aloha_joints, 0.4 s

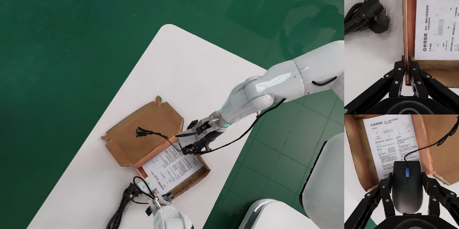R joints 108 -59 -95 78 -94 -55 81, 474 -85 131, 21 31 -93, 83 -55 0, 57. L joints -95 68 87 -72 119 66 -123, 469 144 38, 21 -7 -97, -35 -94 -1, 7. Camera 416 120 1191, 16 -24 -96, -83 -55 0
[-1.657, 1.190, 1.516, -1.251, 2.077, 1.160, -2.152, 0.06, 1.882, -1.035, -1.652, 1.366, -1.647, -0.954, 1.418, 0.55]

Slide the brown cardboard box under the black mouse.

[-1.694, 1.306, 1.480, -0.907, 1.895, 1.110, -1.631, 0.00, 1.868, -1.063, -1.656, 1.350, -1.660, -0.943, 1.426, 0.15]
